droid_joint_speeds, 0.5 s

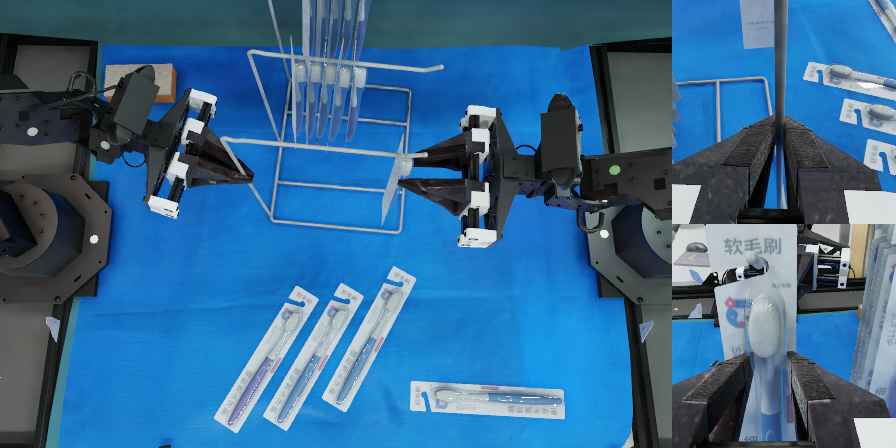R joints -2 -16 56 3 -40 -2, 25 -59 241, 7 100 -3, 100 -7 -1, 18. L joints 34 -20 63 73 -50 -49, 44 135 179, -26 -93 -26, -97 26 2, 2. Camera -162 28 768, 24 -1 -97, 0 -100 1

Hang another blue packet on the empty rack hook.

[-0.02, 0.39, -0.38, -0.04, -0.01, 0.03, 0.92, 0.00, 0.00, 0.00, 0.00, 0.00, 0.00, 1.00]
